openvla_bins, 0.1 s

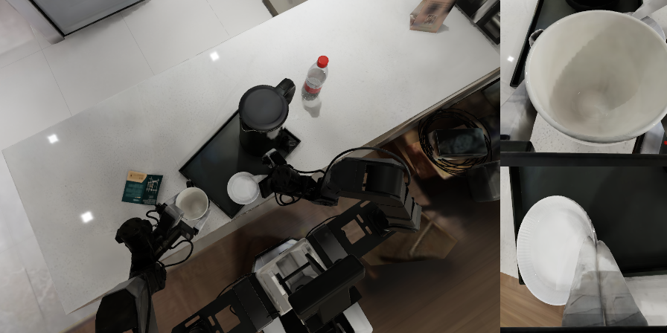R 20 37 909, -70 -12 70, 67 -45 59, 3. L -157 108 802, 54 -61 58, 81 57 -14, 89. Camera 955, 0 -23 -97

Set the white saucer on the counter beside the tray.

135 126 130 127 129 128 0 128 128 128 128 128 128 122
